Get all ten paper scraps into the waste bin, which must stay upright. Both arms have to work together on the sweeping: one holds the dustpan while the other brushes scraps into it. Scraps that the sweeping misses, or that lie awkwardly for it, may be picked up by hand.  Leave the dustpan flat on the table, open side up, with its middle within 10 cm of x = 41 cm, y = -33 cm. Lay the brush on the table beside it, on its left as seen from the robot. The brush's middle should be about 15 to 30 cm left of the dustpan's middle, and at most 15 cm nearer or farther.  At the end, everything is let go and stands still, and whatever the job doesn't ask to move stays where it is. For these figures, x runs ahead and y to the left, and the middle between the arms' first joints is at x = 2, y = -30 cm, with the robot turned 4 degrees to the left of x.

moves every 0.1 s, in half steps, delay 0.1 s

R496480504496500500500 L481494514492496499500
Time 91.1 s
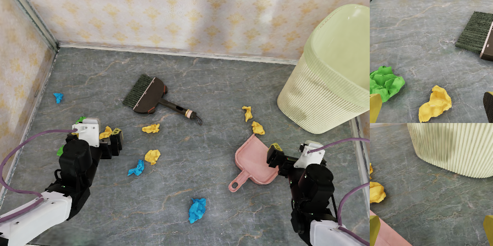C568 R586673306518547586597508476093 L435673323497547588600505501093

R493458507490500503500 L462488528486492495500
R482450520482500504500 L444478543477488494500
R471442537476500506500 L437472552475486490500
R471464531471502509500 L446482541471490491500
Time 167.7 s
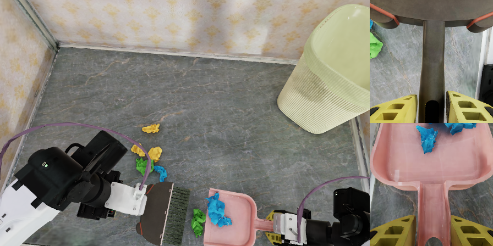C568 R556665251430570512517500599024 L458653263507599490486491401023

R523552470486500475490 L484536501509500531490
R522554476488500479490 L494532505509498529490
R523552484492500479490 L495536509509496529490
R522546494496500480490 L493534513509494527490
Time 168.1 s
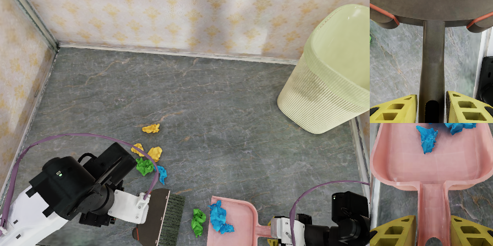C568 R558669247435576508517504598024 L458655261497600492484492402023

R520540496497502484490 L491530513508494523490
R516538499497502486490 L491528513506494522490
R512540497497502488490 L493528513506496522490
R510542497497500490490 L495528513506498524490
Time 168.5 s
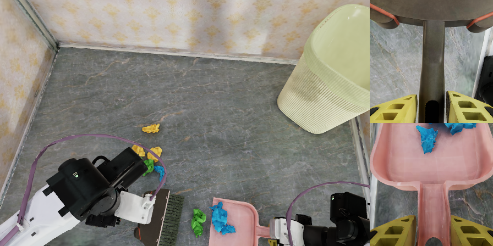C568 R559672247437578508517504598024 L458657261491599493486492401023

R512542497497502490490 L497526512508498521490
R512536499497502490490 L495522514508498517490
R510530499499500490490 L494516517509496513490
R510526499499500490490 L492514517509498513490
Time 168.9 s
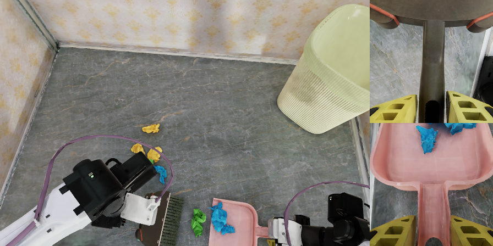C568 R559674247438578508517504598024 L459659260487599492487491401023

R510526497497500492490 L492514517507498511490
R510524495497502492490 L491514515507500511490
R508524495497500492490 L491514515507500511490
R508524495497500492490 L491514515507500511490
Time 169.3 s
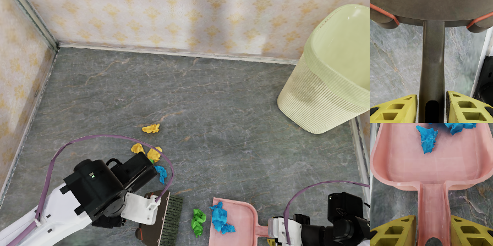C568 R559674248438578508517504598024 L459659261487599493487491401023

R508524495497500492490 L493514515507500509490
R508524495497500492490 L493514515507500509490
R508522495497500492490 L493514515507500509490
R508522495497500492490 L493514515507500509490
R508522495497500492490 L493514513507500509490
R508522495497500492490 L493512511505500510490
R508522495497500492490 L493510507503500508490
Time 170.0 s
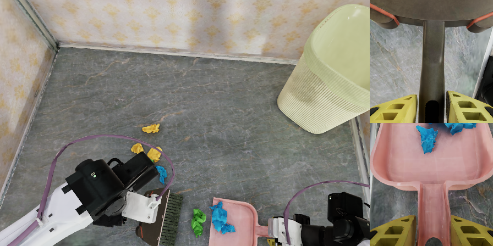C568 R559674248438578508517504598024 L459659262485599495487493401023

R508520495497500492490 L492508503501500508490
R506514497499502494490 L492508503501500506490
R504508500 L494508503
R502504500 L494508501
